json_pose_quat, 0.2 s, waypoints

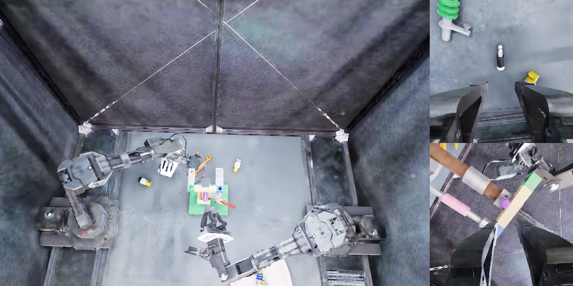R 22 12 223, 95 26 -16, -3 59 80, 21. L 225 198 100, 3 27 -96, -98 18 2, 32. Camera -214 17 1256, 43 -1 -90, 2 -100 3
{"right": {"position": [0.022, 0.012, 0.223], "rotation": [0.531, 0.256, 0.718, 0.371], "gripper": 0.021}, "left": {"position": [0.225, 0.198, 0.100], "rotation": [0.099, -0.632, 0.763, 0.095], "gripper": 0.032}}

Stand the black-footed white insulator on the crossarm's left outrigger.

{"left": {"position": [0.221, 0.192, 0.059], "rotation": [0.103, -0.632, 0.763, 0.089], "gripper": 0.031}}
